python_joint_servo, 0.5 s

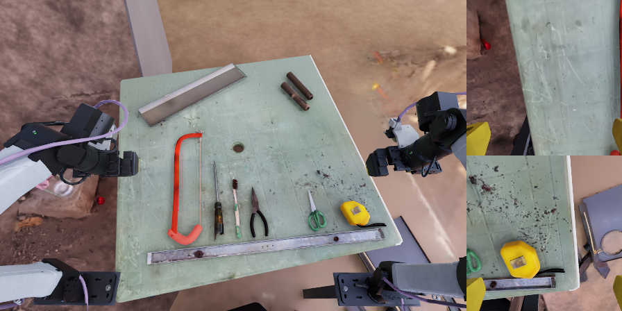R joints -8 84 77 -75 -1 -11, 273 -433 174, 13 1 -99, 7 -100 0, 94. L joints -24 81 71 -64 -9 -27, 279 302 171, 32 4 -95, 7 -100 -2, 92. Camera -26 -18 782, 49 0 -87, 0 -100 0
right.servo_j([-0.132, 1.472, 1.340, -1.307, -0.023, -0.198])
right.gripper.move(0.094)
left.servo_j([-0.423, 1.411, 1.236, -1.116, -0.162, -0.466])
left.gripper.move(0.092)

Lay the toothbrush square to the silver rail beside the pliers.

finish()
